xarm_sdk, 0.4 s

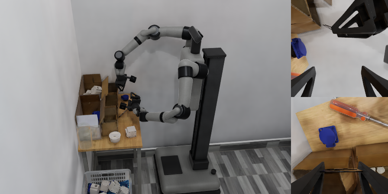R 452 -146 155, -10 -19 -98, 27 94 -21, 47. L 398 -55 130, 23 -96 15, -25 9 96, 67. Camera 489 1576 1247, -10 -82 -56, -99 12 0
right.set_servo_cartesian([451.7, -146.2, 155.2, -168.0, -2.2, 163.4])
right.set_gripper_position(444)
left.set_servo_cartesian([398.4, -55.1, 129.6, 81.0, -13.0, 15.3])
left.set_gripper_position(633)

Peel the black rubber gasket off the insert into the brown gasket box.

right.set_servo_cartesian([482.5, -188.0, 168.8, -160.1, 10.0, 171.0])
right.set_gripper_position(403)
left.set_servo_cartesian([398.6, -55.2, 129.7, 81.0, -13.0, 15.3])
left.set_gripper_position(640)
